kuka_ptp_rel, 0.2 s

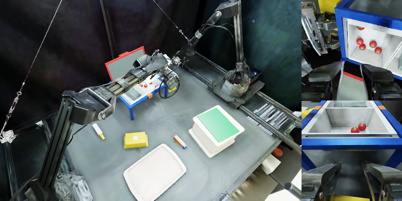R joints -68 25 37 -88 -57 32, 279 -155 41, -7 87 -48, 100 8 0, 40. L joints 14 40 -35 32 63 83, 250 -105 168, 56 -26 -79, -8 93 -36, 27. Camera -246 265 681, 53 -38 -76, -59 -81 0

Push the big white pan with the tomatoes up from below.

R: PTP_REL {A1 1.72, A2 2.86, A3 -1.25, A4 4.32, A5 -2.31, A6 -2.99}
L: GRIP(25.8)
